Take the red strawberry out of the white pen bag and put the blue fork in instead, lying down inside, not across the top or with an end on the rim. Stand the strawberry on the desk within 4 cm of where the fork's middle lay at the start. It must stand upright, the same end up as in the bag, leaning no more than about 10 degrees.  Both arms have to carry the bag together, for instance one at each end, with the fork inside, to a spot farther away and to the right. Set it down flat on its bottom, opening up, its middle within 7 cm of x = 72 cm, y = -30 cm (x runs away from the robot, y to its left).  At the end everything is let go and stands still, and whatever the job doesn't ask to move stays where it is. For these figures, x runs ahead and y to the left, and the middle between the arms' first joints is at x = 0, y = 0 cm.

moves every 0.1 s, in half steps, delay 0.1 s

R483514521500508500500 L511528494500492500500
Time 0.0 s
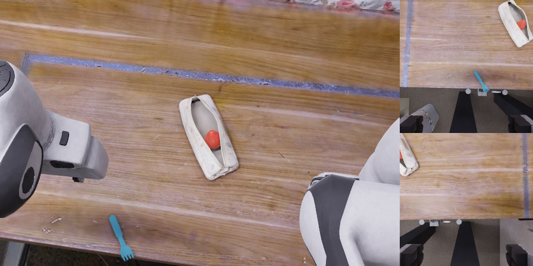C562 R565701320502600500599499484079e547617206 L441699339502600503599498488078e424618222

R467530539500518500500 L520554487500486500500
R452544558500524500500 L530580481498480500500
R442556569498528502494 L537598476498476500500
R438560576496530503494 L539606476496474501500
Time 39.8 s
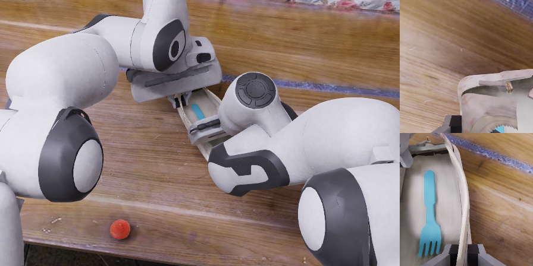C562 R518761392491596526594499534005e556639300 L490762408510594467596501529005e443657328

R575502527500470502500 L566498498502468500500
R586504534500466502500 L577500501504466499500
R587510540500464502500 L580504504504464501500
R579512543498464502500 L574506507504464501500
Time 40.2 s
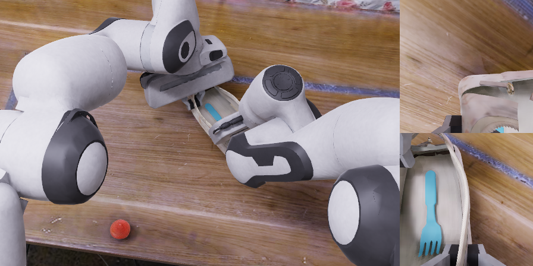C562 R531759395488596525587498549005e565639300 L501760406516593467589501545005e445657327

R577516545499462504500 L574508507504462501500
R578518547497462505500 L574510509506460501500
R574520546497464505500 L572512511506462501500
R575522545497462505500 L578512511506462501500
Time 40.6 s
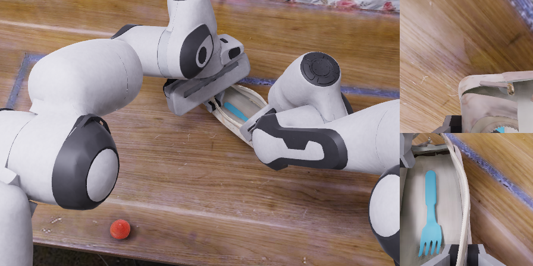C562 R544758400484596522575498566005e576643299 L512759405522593471579501562005e449657326

R578522547497462505500 L580514510506462501500
R573524544497464505500 L578514511506464501500
R577526543495464505500 L583516512507464503500
R579526545495462505500 L589516511507462503500
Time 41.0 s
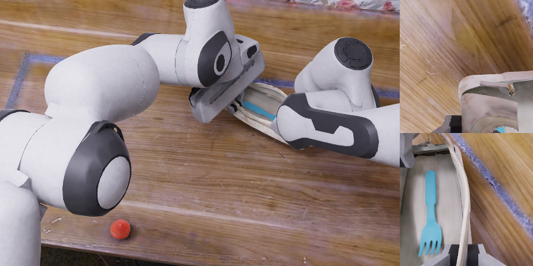C562 R556757405481596519560497580005e585648299 L524759403527593475565501576005e453657325

R573526542495466507500 L583516514507464503500
R577526543495466507500 L589514515507464503500
R579528545495466507500 L593514516507462503500
R575528541495468507500 L588516519507466503500
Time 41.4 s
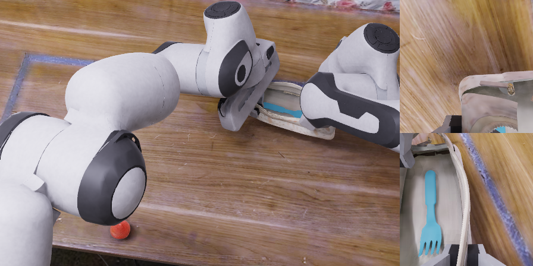C562 R567757410478597514543497590005e591653299 L536759401531593480548503588005e459658323

R577528541495468507500 L592516521509466503500
R579530541495468507500 L596516520509464503500
R576530537493470505500 L594518520508466501500
R578532537493470505500 L598518520508466501500
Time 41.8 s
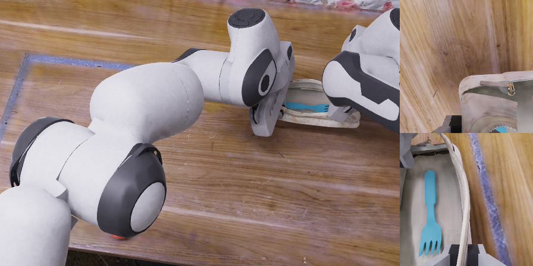C562 R578756415476597509524497597005e595660301 L549758400533593486530503595005e466662322

R580532535493468505500 L600520522509466503500
R580534535493470505500 L599522524509466503500
R571562530495478505500 L585548526510474502500
R562588525494486503500 L571576530510482502500
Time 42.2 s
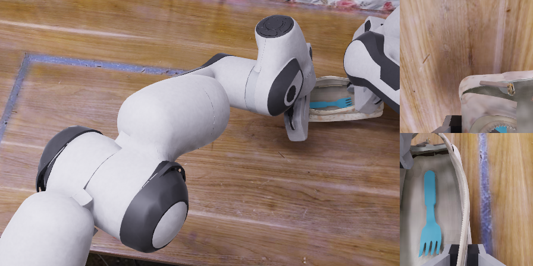C562 R588756419474596504506497600005e596668304 L563758399535593492512504599005e473668320

R547594517492494503500 L549582531510490502500
R534594511492498501500 L533582530510496502500
R525588506492502499500 L521574529510500501500
R520570501491504497500 L512558527512502500500
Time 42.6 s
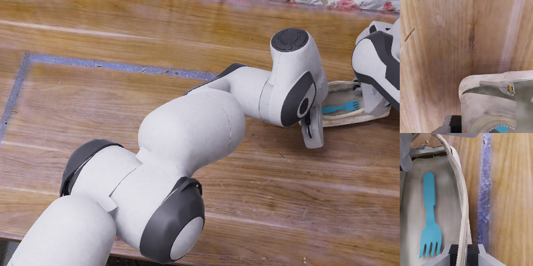C562 R592766421471596504501497600005e595677306 L568768400535594493506505600005e477677319

R520558499491504497500 L512544525512504502500
R519544495491504495500 L511530523512504502500
R521536493491504495500 L511520521512506502500
R521532491491504495500 L511516519512506502500
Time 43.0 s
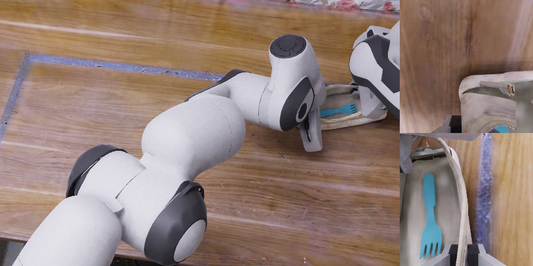C562 R592769422470595504501496600005e595681308 L568771401535593493506505600005e478681320

R519532489491504495500 L509516519512506502500
R519534489491504495500 L509516517510506502500
R519534489491504495500 L507516517510506502500
R518534487491504495500 L507516517510506502500
R516534487491504495500 L506516515510506502500
R516534487491504495500 L506516515510506502500
R516534487491504495500 L506516515510506502500
R516534487491504495540 L506516515510506502540
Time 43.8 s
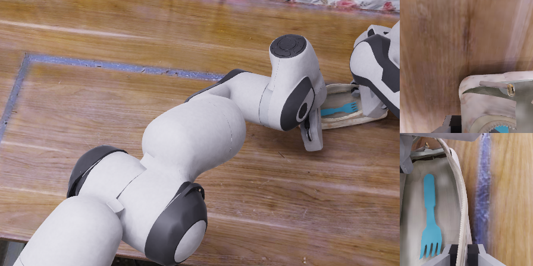C562 R592769423470595504501496600005e594681308 L568771401535593494506505600005e478682320

R516532487491504495540 L507514517510506502540
R519526495493506495537 L504514516510506502535
R523514503497506494516 L499512510507506503513
R521504505499506494500 L495510509507504503500
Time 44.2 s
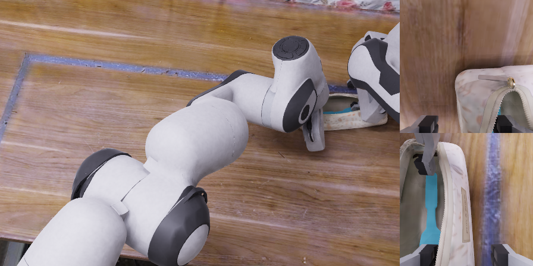C562 R592773421470595500501500600053e594683308 L570772402536593496506502600052e479684319

R517500506499506496500 L491508509505504503500
R515498504499504496500 L489508510505504505500
R515498504501504496500 L489508508505504505500
R514454498501504496500 L490464514505504505500
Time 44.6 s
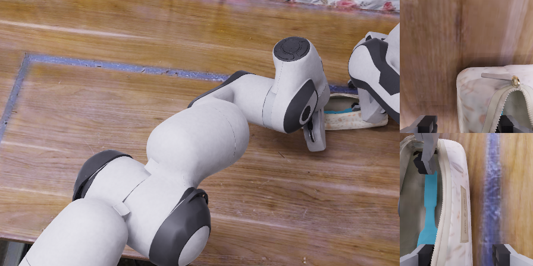C562 R592773421470596500501501600053e594683308 L570772402536593496506501600052e479684319

R515410492501504496500 L489420518503504504500
R514370486501504496500 L489380520503504506500
R511342476 L485356518501504506500
R508376473 L479388509499504508500
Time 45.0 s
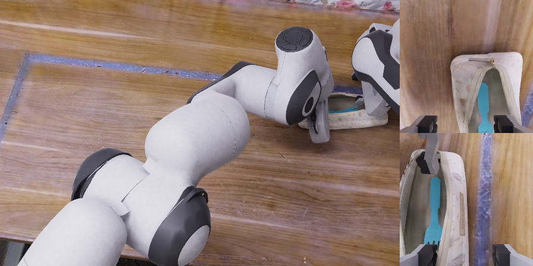C562 R593761422472596502501499600053e594678307 L572760405538593499507499600052e479681319

R504422469 L474432502497502509500
R502466471 L473478496497502509500
R498490476496506503500 L473504494495500509500
R501496480498506502500 L473510492495500509500
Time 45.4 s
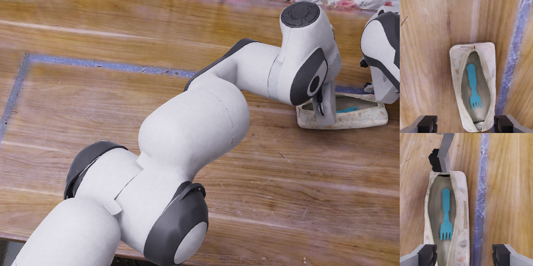C562 R594753420473596501501500600053e595671305 L573751407538593499508498600052e478676318

R504492483498506502500 L475508494497500509500
R504488487 L475504496497500509500
R504486487 L475504496497500509500
R504486489 L475502496497500509500
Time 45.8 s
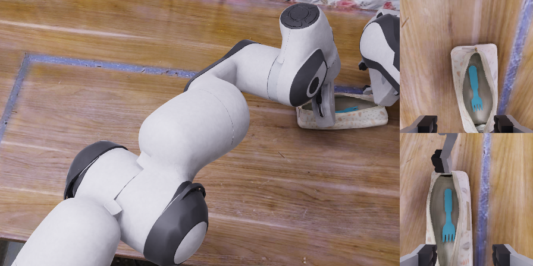C562 R593753420473596500501500600053e595670305 L572752406537593498508499600052e478676318

R504486489 L477502495497502509500
R504486489 L477502495497502509500
R504486489 L477502495497502509500
R504486489 L477502495497500509500
R504486489 L477502497497500509500
R505488491 L479500497499500506500
R501492494 L481498497499500506500
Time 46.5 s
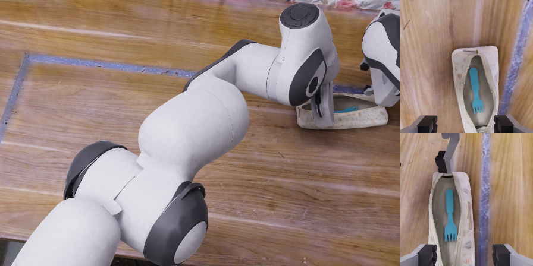C562 R594752419472596500503501600053e596669304 L571752406536593498508499600052e478676319

R500496498 L483498496
L483498496
L483498496
L483498496
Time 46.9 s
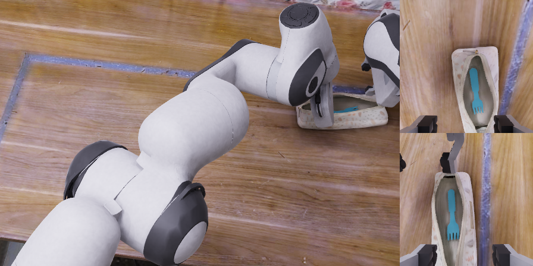C562 R594752418472596500503501600053e596668304 L571752406536593498508499600052e478676319

L483498496
L483498496
L487496496
L491494495
L493494495
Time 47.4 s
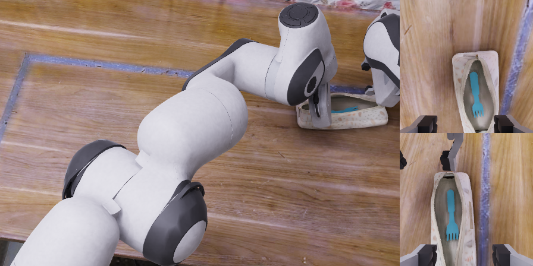C562 R594751418472596501503500600053e596668303 L570752406535594497508500600052e478675319

L495496497
L495496497
L495498497
L495498497
L496498499
L496496499
L496496499
L496496499
L496496499
L496496499
L498496498
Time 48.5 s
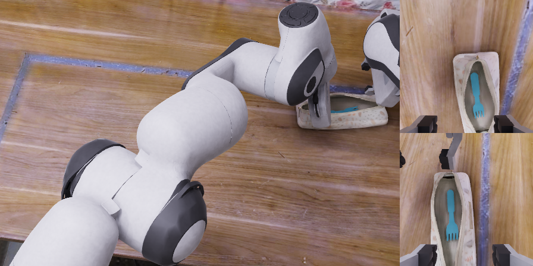C562 R594751418472596501503500600053e596668303 L570752406534594497508500600052e478675319

L498498498
hold
hold
hold
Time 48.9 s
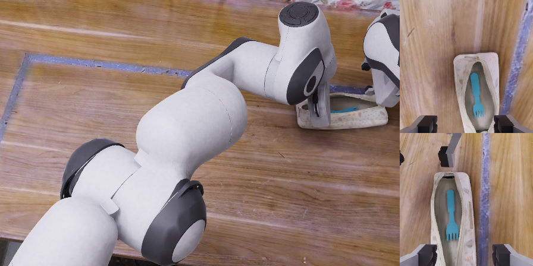C562 R594751418472596501503500600053e596668303 L569752406534594497508500600052e477674318

hold
hold
hold
hold
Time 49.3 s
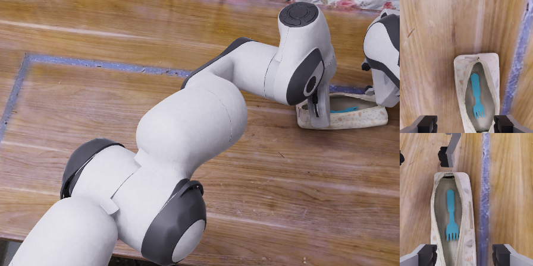C562 R594751418472596501503500600053e596668303 L569752406534594497508500600052e477674318

hold
hold
hold
hold
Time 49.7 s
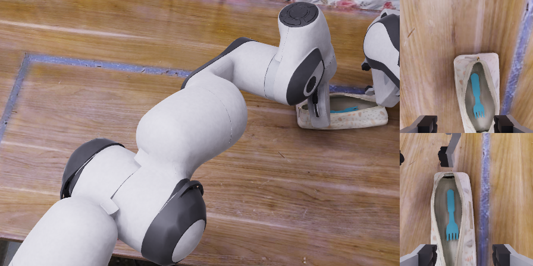C562 R594751418472596501503500600053e596668303 L569752406534594497508500600052e477674318

hold
hold
hold
hold
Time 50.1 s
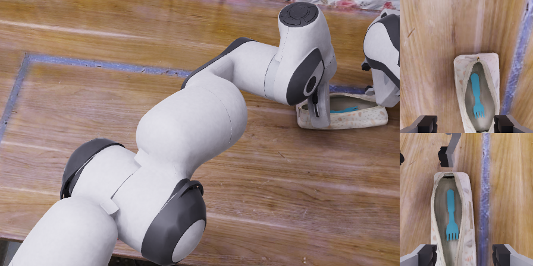C562 R594751418472596501503500600053e596668303 L569752406534594497508500600052e477674318

done
